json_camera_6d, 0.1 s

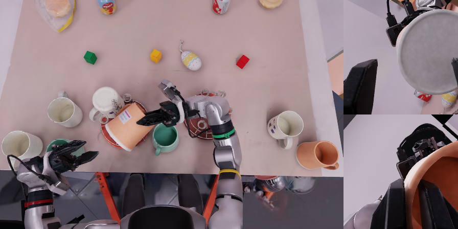R -80 17 591, -91 24 -33, -39 -32 86, 10. L -214 88 594, 93 -36 -12, 32 55 77, 54. Camera 853, 2 -26 -97
{"right": {"position": [-0.080, 0.017, 0.591], "rotation": [-0.098, -0.919, -0.383, -0.394, -0.317, 0.863], "gripper": 0.010}, "left": {"position": [-0.214, 0.088, 0.594], "rotation": [0.206, 0.756, -0.622, 0.315, 0.550, 0.773], "gripper": 0.054}}

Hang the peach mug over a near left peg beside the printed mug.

{"right": {"position": [-0.082, 0.028, 0.565], "rotation": [-0.134, -0.937, -0.321, -0.517, -0.210, 0.830], "gripper": 0.000}, "left": {"position": [-0.212, 0.090, 0.594], "rotation": [0.207, 0.756, -0.621, 0.315, 0.549, 0.774], "gripper": 0.055}}
